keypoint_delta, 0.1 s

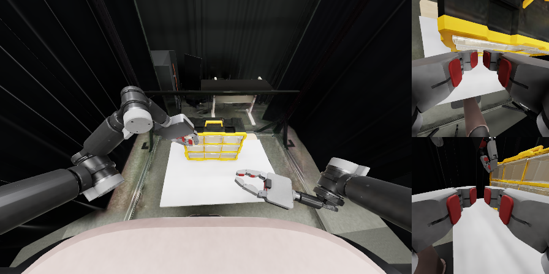R 172 617 256, -93 4 36, 36 0 93, 24. L -69 542 429, 32 90 31, 94 -33 -1, 20. Base. Camera 807, 0 75 66, 100 0 0

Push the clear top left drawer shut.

R500500500501500504498500496 L499500502497501500505498500 B500500500
